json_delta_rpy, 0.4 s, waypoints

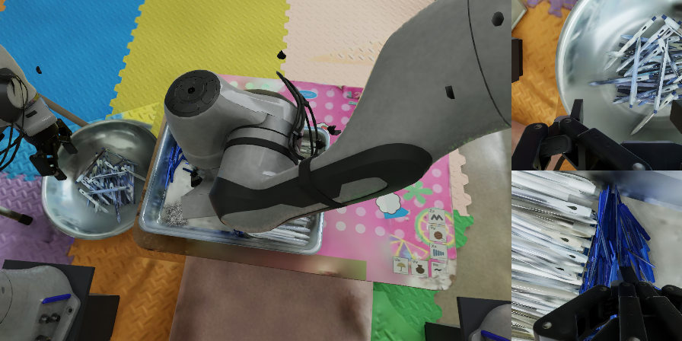R 254 98 328, -3 0 -100, -17 99 1, 1. L 324 543 221, -33 -8 -94, 93 16 -34, 89. Camera 51 -8 984, 36 7 -93, 8 -100 -5

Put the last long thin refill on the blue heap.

{"right": {"position": {"x": 10.2, "y": 4.8, "z": -13.8}, "rotation": {"roll": -0.5, "pitch": -2.1, "yaw": -1.3}, "grip": 0.00}, "left": {"position": {"x": 0.5, "y": -1.1, "z": -0.9}}}
